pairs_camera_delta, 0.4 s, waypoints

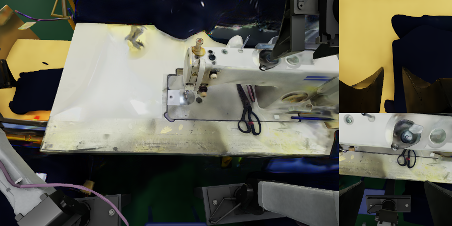R 244 -118 327, -8 -9 99, 99 -6 8, 87. L -641 -117 703, -11 -14 98, 99 -14 9, 27. Camera 564, 4 -38 -92

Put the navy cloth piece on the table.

R: position x=+0 y=+0 z=+0 | L: position x=-2 y=-3 z=-4 rotation rx=+0.3 ry=-0.4 rz=-0.1 grip=-20
